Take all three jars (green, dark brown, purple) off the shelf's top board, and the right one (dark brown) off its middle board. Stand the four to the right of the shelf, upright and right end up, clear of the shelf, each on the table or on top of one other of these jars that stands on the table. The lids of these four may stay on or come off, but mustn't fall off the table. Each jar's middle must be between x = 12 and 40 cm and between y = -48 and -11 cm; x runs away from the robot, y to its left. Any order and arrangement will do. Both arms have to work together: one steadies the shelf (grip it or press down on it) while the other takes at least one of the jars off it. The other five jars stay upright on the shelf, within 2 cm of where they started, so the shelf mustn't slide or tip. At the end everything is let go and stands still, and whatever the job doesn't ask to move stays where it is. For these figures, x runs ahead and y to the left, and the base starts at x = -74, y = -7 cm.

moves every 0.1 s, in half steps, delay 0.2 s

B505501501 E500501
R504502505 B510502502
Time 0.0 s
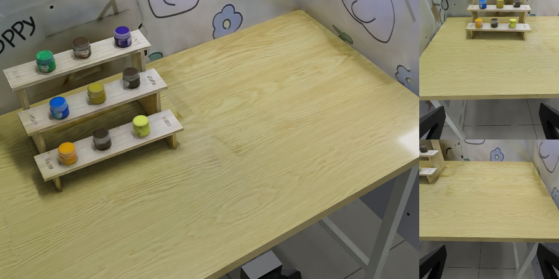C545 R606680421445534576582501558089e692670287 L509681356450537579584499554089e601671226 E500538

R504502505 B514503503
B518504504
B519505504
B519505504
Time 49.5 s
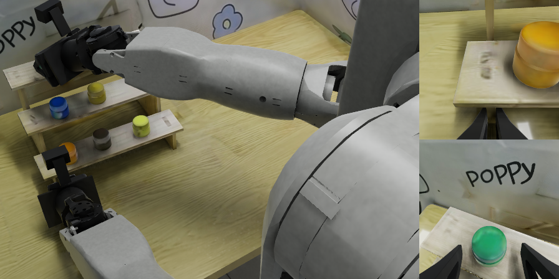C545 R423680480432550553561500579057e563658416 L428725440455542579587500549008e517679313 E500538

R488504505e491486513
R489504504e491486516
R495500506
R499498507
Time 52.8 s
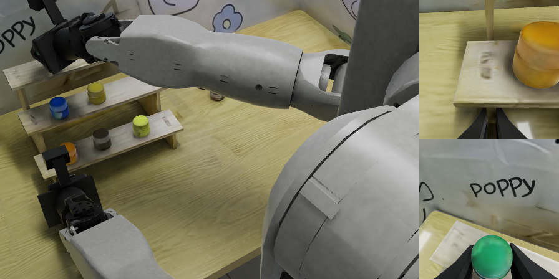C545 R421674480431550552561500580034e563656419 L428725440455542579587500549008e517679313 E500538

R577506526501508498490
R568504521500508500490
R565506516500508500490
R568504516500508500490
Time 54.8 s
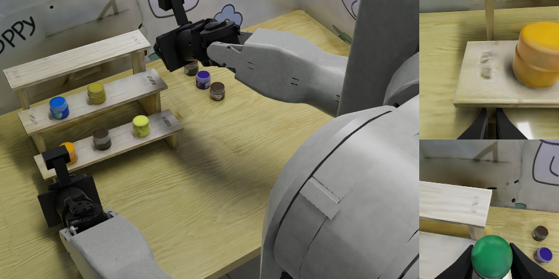C545 R480683495447551568579499562034e606672414 L428725440455542579587500549008e517679313 E500538

R563526512502510501490
R546524508501506498490
R543530508500506500490
R548536509502508501490
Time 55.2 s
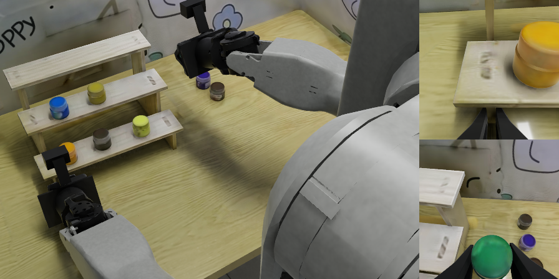C545 R490688496451551571582499558034e613673411 L428725440455542579587500549008e517679313 E500538

R555540510502510501490
R540534502498506499490e519508474
R537540503498506499490e513508472
R534548503502508501490
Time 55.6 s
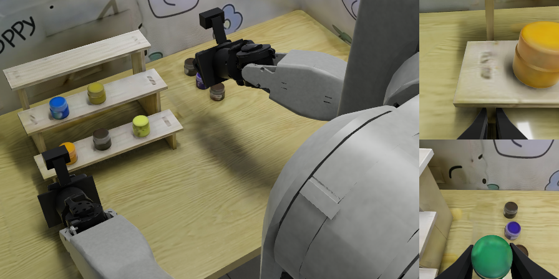C545 R499695498454551573585500553034e619674408 L428725440455542579587500549008e517679313 E500538

R536556501502508501490
R527544499
R521550500
R519554506
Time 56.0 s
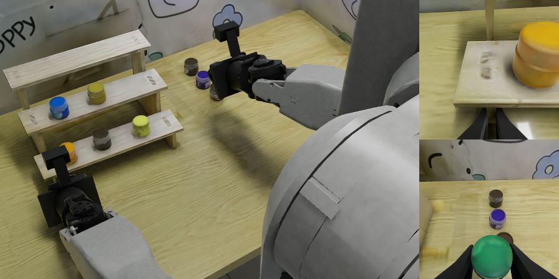C545 R506704499458551576587499549034e623675404 L428725440455542579587500549008e517679313 E500538

R520556507
R519542506
R514540502
R506536500
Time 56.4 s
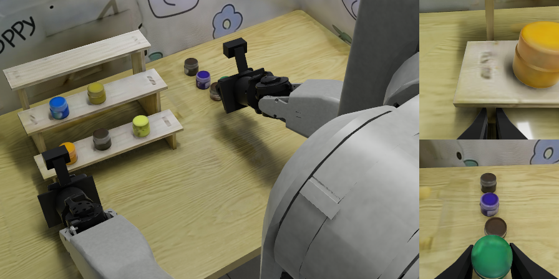C545 R510714500459551576588500548034e624675403 L428725440455542579587500549008e517679313 E500538

R501530498e489504488
R500524500e489504488
R497524495
R497514497
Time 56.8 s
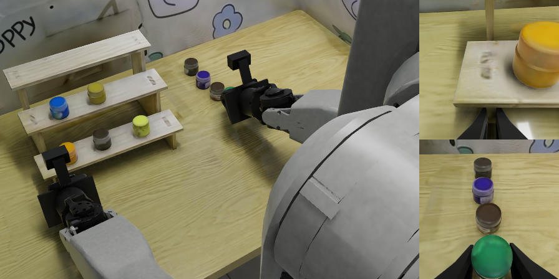C545 R512721500459551576588499548034e625675402 L428725440455542579587500549008e517679313 E500538

R499508502
R497508500
R497510500
R496510502
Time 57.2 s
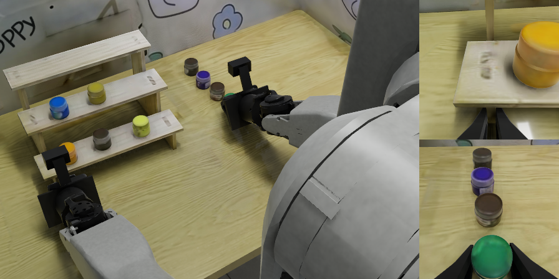C545 R512724500459551576588499548034e624676401 L428725440455542579587500549008e517679313 E500538

R496508502
R494502500
R496502499
R496500499
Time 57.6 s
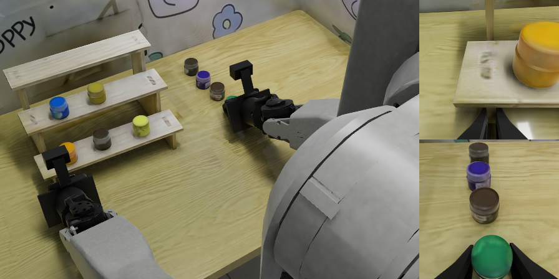C545 R513727501459550576588499547034e624676400 L428725440455542579587500549008e517679313 E500538

R496500499
R496500499
R496500499
R496500499
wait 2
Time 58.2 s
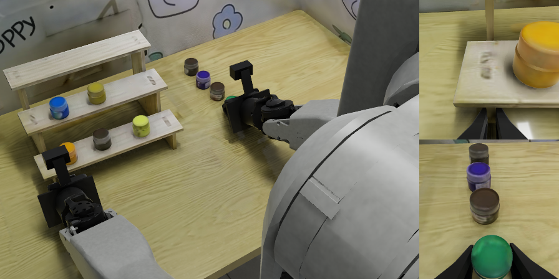C545 R513727501459550577588499547034e624676400 L428725440455542579587500549008e517679313 E500538

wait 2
R500500500500500500525 L500500500500500500530
R500500500500500500525 L501500498500500500530
R500500500500500500522 L500500500500500500522
R500498500500500500505
hold
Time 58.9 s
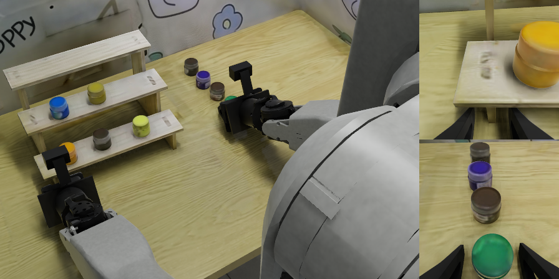C545 R513727500459550576588499548055e623676400 L428725440455542579587501549034e517679313 E500538

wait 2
R506472490 L513494479
R514446478 L523488457
R513436472 L527488450
R526430470 L532466443
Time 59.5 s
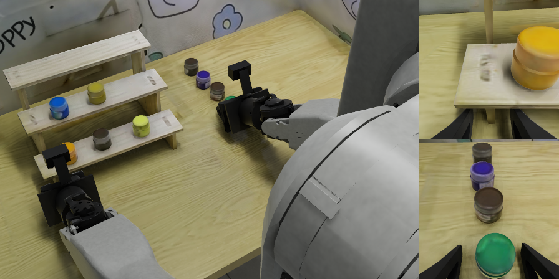C545 R512724499459550576587499548058e624676400 L429722440455541580587501549035e519679311 E500538

R529412466 L528428442
R517440477 L516436466
R505478491e506502487 L503478487
R508508499e498502490 L500504497
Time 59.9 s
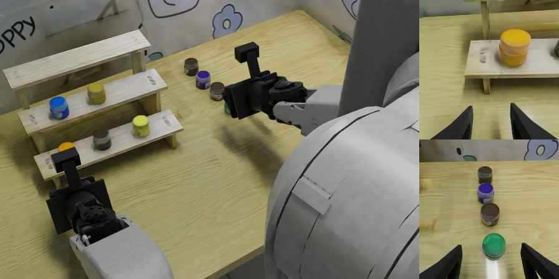C545 R515708493458550576587499549058e631675397 L436714430456542579587501548035e525680301 E500538

R504506498
R503506497
R503506497
R503504500
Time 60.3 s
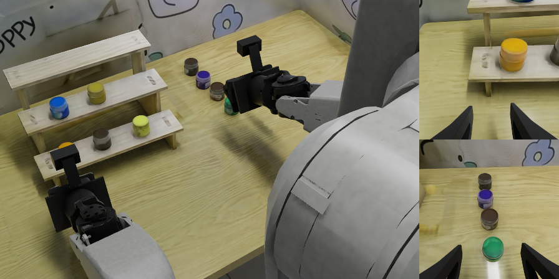C545 R516706493458550576588500548058e632676396 L436713429456542579587501548035e526680299 E500538

hold
hold
hold
hold
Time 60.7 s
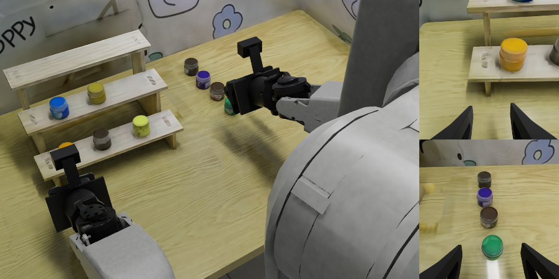C545 R516706493459550576588500548058e632676396 L436713429456542579587501548035e526680299 E500538

hold
hold
hold
hold
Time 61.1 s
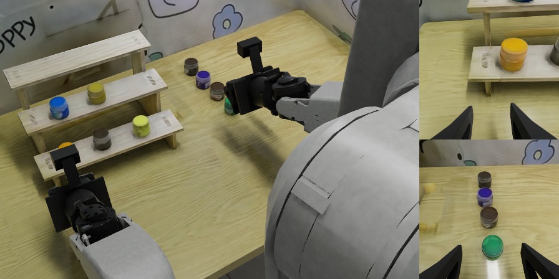C545 R516706493459550576588499548058e632676396 L436713429456542579587501548035e526680299 E500538

hold
hold
hold
hold
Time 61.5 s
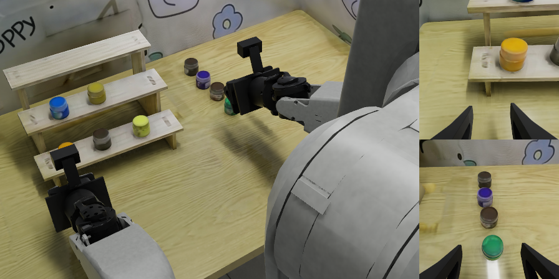C545 R516706493459550576588499548058e632676396 L436713429456542579587501548035e526680299 E500538

hold
hold
hold
hold
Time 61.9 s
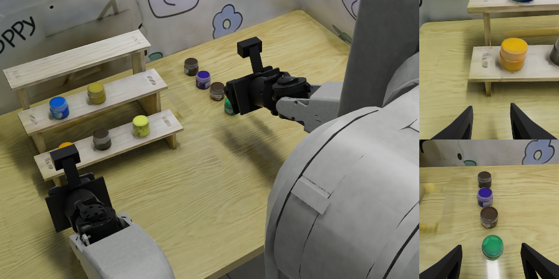C545 R516706493459550576588499548058e632676396 L436713429456542579587501548035e526680299 E500538

done
